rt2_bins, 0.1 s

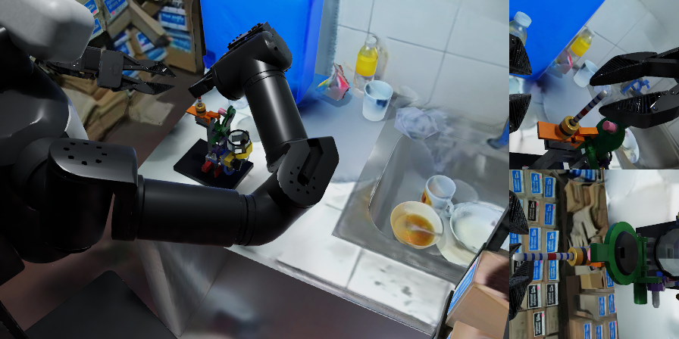R 429 48 271, -15 70 -70, -98 -20 0, 42. L 413 133 242, 77 -53 -35, -61 -45 -65, 17. Camera -143 -708 1068, 46 46 -76, 71 -70 0

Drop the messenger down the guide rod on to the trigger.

0 129 123 133 128 128 128 135 128 128 128 128 128 128 207
